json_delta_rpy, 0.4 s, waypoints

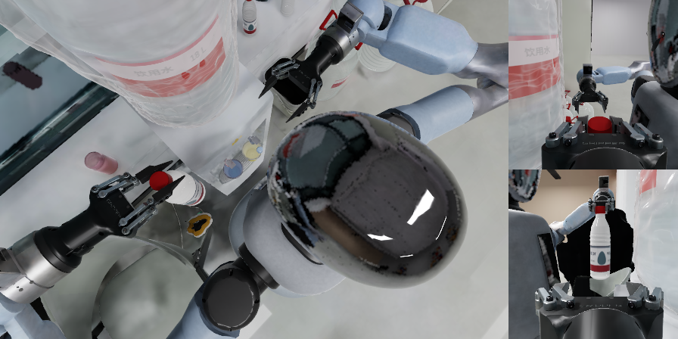R 212 -117 927, -4 100 -9, 100 3 0, 82. L 217 127 1055, -7 -96 -26, -100 7 1, 31. Camera 75 80 1467, 13 -12 -98, -70 -71 0

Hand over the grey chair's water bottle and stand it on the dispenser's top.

{"right": {"position": {"x": -0.1, "y": 0.0, "z": -0.1}, "rotation": {"roll": 0.0, "pitch": 0.0, "yaw": 0.1}, "grip": 0.81}, "left": {"position": {"x": -9.0, "y": -123.2, "z": 16.3}, "rotation": {"roll": 0.5, "pitch": -0.6, "yaw": -6.3}, "grip": 0.00}}
